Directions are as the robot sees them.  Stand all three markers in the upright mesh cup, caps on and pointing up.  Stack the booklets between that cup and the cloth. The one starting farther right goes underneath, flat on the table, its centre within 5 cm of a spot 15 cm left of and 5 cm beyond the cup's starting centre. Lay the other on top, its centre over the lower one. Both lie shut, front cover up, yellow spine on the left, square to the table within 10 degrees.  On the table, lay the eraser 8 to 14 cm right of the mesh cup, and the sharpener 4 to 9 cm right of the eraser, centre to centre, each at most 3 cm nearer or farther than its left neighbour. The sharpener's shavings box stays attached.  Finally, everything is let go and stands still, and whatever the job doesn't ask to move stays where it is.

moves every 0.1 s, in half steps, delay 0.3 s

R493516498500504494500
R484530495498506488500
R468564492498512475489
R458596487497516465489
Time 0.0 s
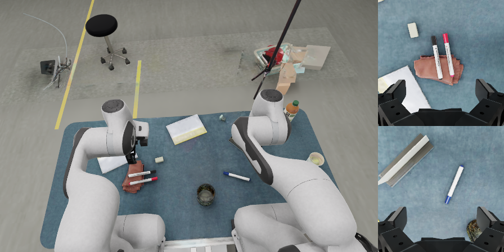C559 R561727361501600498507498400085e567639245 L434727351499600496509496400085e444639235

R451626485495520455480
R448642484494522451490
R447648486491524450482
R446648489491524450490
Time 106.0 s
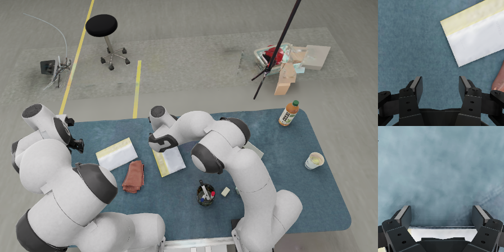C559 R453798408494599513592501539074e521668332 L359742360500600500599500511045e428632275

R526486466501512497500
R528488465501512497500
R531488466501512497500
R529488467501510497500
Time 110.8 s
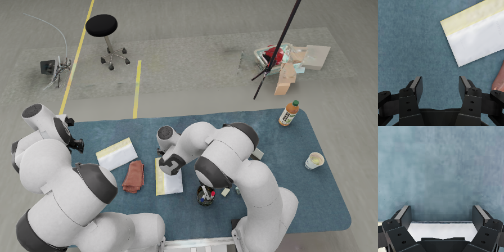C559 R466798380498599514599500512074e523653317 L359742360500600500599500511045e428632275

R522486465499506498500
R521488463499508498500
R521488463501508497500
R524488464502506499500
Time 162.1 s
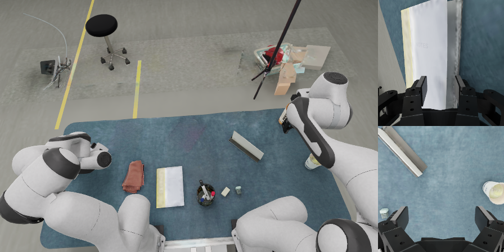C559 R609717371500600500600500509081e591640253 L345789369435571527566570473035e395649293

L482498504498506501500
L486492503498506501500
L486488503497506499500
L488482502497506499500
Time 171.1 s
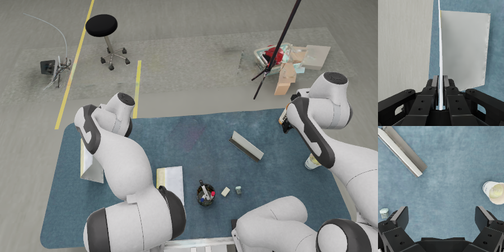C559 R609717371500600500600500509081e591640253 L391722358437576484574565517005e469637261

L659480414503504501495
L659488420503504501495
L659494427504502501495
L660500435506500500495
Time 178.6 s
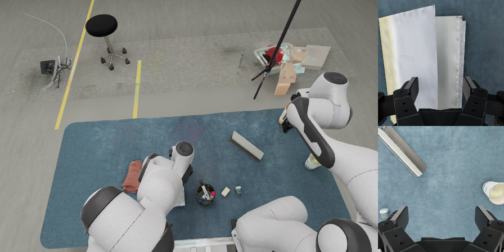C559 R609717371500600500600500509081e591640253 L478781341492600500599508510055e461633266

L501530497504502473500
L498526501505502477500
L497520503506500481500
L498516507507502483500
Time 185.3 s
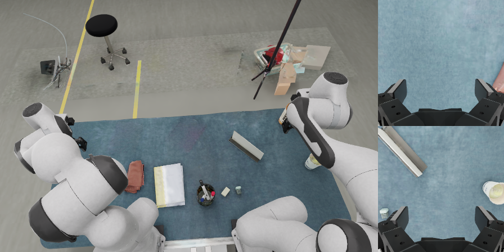C559 R609717371500600500600500509081e591640253 L359741361500600499600500509083e434632281

L503504497
hold
hold
hold
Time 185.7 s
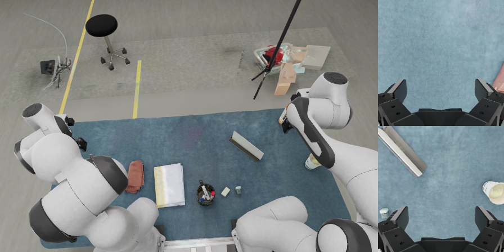C559 R609717371500600500600500509081e591640253 L359742360500600499600500510083e434632280

hold
hold
hold
hold
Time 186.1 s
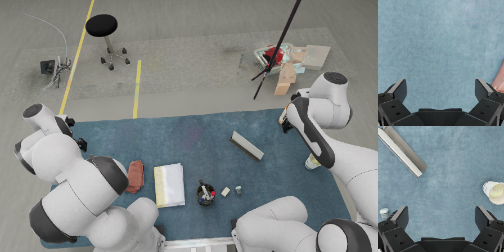C559 R609717371500600500600500509081e591640253 L359742360500600499600500510083e434632280

hold
hold
hold
hold
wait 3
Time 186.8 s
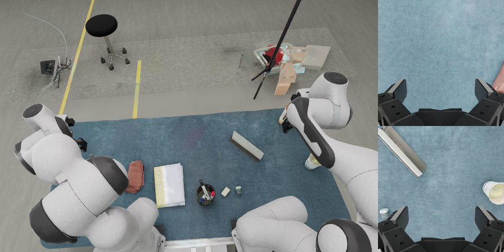C559 R609717371500600500600500509081e591640253 L359742360500600499600500510083e434632280

hold
hold
hold
hold
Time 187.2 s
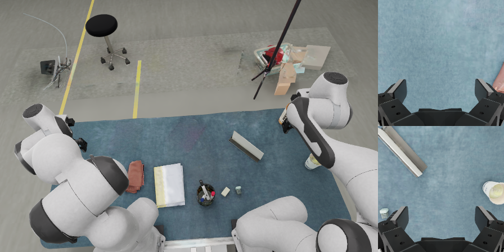C559 R609717371500600500600500509081e591640253 L359742360500600499600500510083e434632280

done
